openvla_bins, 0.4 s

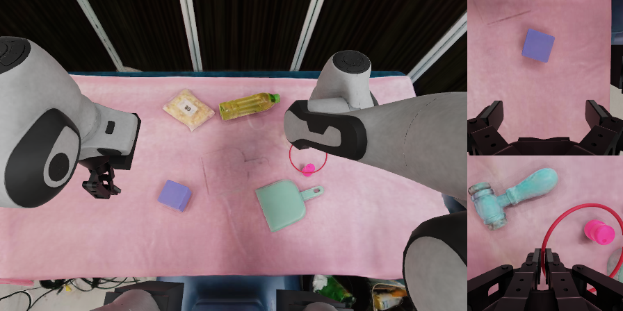R 230 -62 823, 2 36 93, -8 93 -36, 5. L -237 30 573, 1 40 92, -6 92 -40, 85. Camera 846, 0 -36 -93

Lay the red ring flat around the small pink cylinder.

136 130 133 127 128 128 0 128 128 128 128 128 128 255
